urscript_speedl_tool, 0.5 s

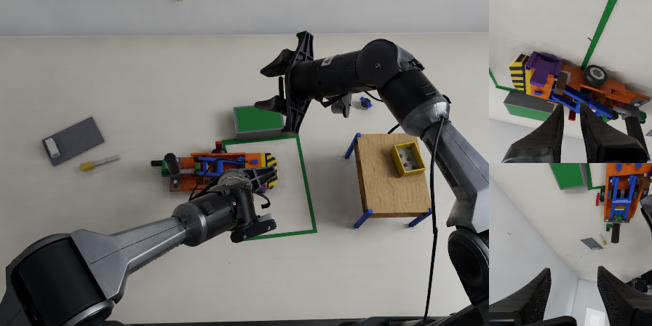R 39 590 399, -66 68 31, -17 26 -95, 54. L -23 762 298, -4 86 50, -93 16 -34, 19. Camera 850, 0 91 41, 100 0 0

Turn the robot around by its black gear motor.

speedl(in_tool([0.000, 0.000, 0.000, 0.00, 0.00, 0.00]), a=5) # right
rq_move(118) # right
speedl(in_tool([-0.034, 0.020, -0.004, -0.08, 0.03, -0.67]), a=5) # left
rq_move(191) # left
